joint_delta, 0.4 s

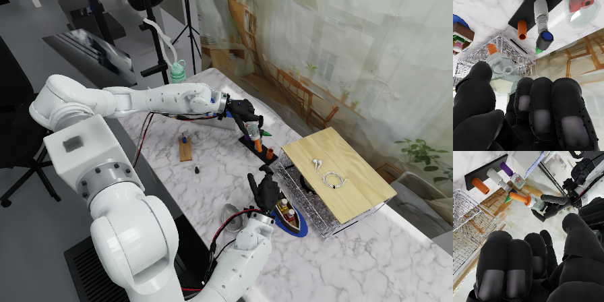R joints -104 -57 76 -95 -15 -35 -11, 404 -131 225, 8 97 21, -99 11 -11, 29, tips 0 -124 193, 17 -152 190, 11 -119 114, 15 -111 103, 21 -115 96. L joints 54 -54 -43 -93 44 -4 -19, 539 41 216, 2 -50 -86, 96 -24 17, 44, tips -37 128 204, -28 174 203, -11 118 119, -7 114 105, 2 117 92. Camera 42 -428 964, 37 47 -80, 79 -61 0

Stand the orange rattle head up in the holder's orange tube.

R499500501500500500500503t501499500i500500500r500500500l500500500 L354383585611598518349456t500500500i500500500l500500500
